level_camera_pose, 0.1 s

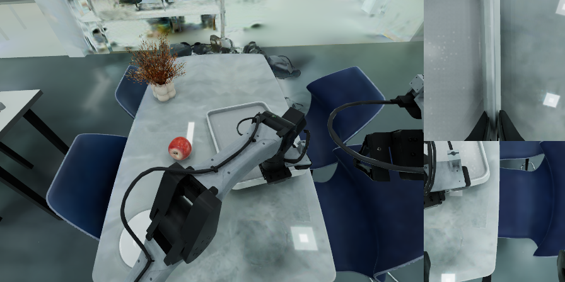R 285 297 192, 1 88 48, 100 1 -3, 98. L 155 546 312, 19 98 10, 21 6 -98, 8. Camera 616, -4 77 64, 100 5 0
R571574298501588548600501497098 L539636328519598510521506402008

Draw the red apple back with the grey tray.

L536646328515599503522499402000
